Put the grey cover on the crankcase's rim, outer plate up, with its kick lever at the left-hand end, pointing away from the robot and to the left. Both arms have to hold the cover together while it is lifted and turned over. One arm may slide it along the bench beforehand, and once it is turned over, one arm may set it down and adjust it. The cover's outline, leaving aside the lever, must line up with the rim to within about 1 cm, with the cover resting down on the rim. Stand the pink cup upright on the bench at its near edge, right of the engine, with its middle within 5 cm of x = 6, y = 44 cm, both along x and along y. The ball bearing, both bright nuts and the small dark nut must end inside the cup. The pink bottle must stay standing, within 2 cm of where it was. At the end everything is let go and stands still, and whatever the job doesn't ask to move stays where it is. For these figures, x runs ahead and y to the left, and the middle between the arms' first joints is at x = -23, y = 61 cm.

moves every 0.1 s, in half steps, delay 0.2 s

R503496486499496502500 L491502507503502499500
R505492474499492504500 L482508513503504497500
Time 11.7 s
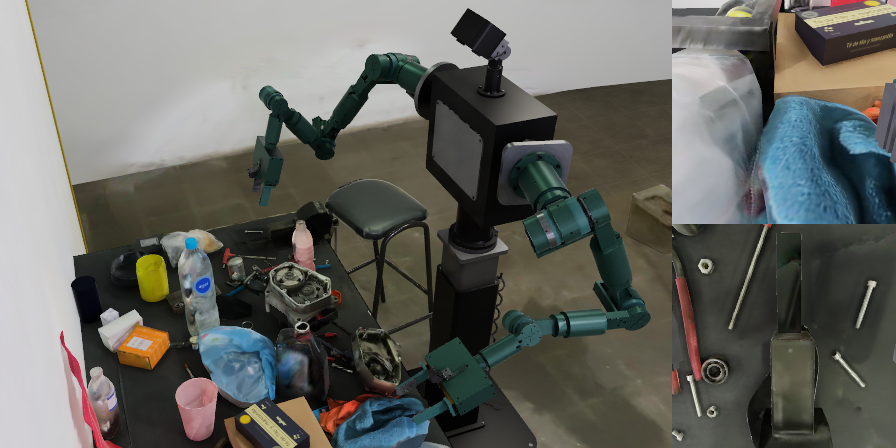C534 R440799725477597490467502594080e490777764 L538797515413537467465503594080e669776564

R512486449497482507500 L464512529507510494500
R519480426497472509500 L447516544509516493500
R523476408496468511500 L437516560508522490500
R525472398495466513500 L433514571509526488500e437528404
R526470395495464513500e487486461 L437512579504530489500e431522400
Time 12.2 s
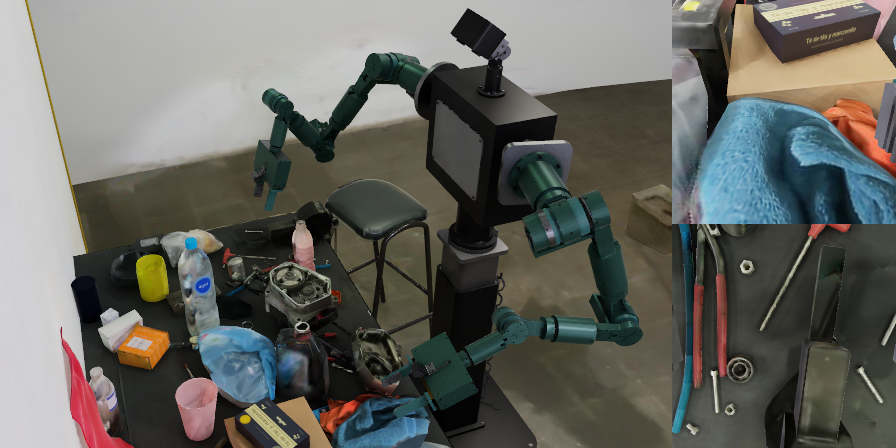C534 R444797712474595485452501588080e489777759 L528800524412542478475499597080e662780555

R528470395495462513500e486484463 L443510584500534487500
R528472397495462513500 L455506586499536485500
R528472397495464513500 L462502586497538486500
R523476415496472511500 L472500571495534490500
R517480432495478509500 L484500554497528490500
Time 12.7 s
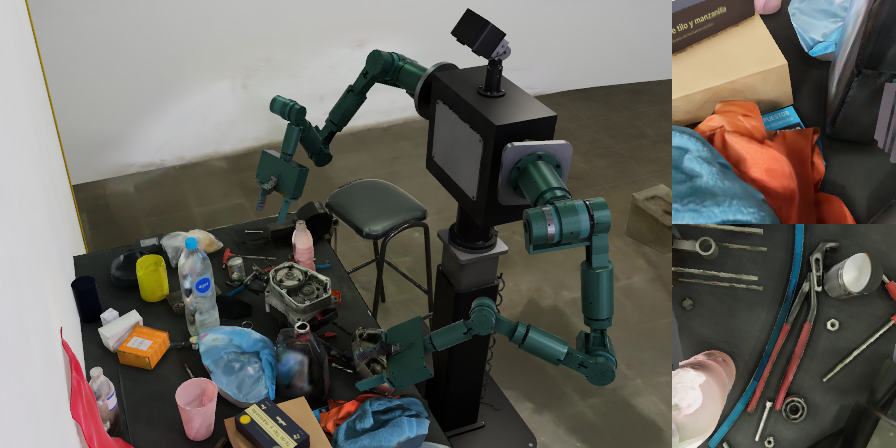C534 R452790684471592472425496566080e487774748 L512803548416553507506497600080e642786532

R509486459496486505500e489488490 L493502531498516493500
R505492481499494504500e487488501 L498500512497506497500
R501494492
R497496497 L503504499
R497498497 L503504499
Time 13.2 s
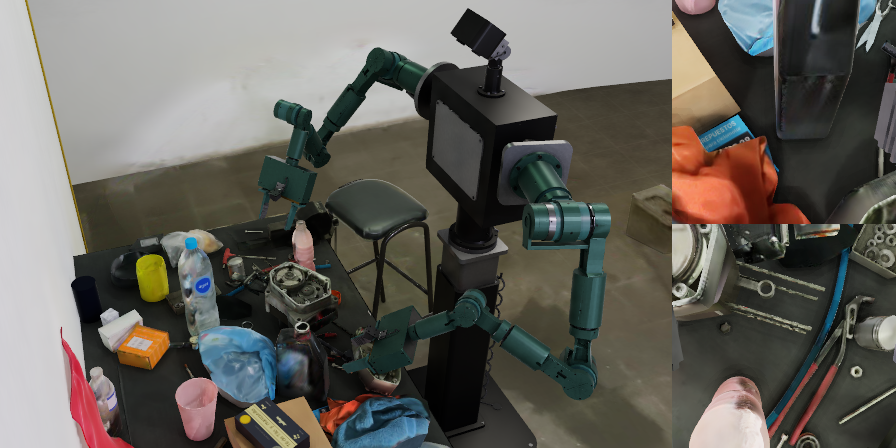C534 R456787672471589466416493554080e485771742 L508803558421558519523499597080e629785522

R499496497 L503502499
L503502499
L503504499
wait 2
R510502489500496500500 L501500509498506499500
R521504478499492502500 L499500519497512497500
R543506452498484506500 L501500539494524493500
R561510433497478507500 L501498554489534490500
R577512418497474507500 L508498554485540488500
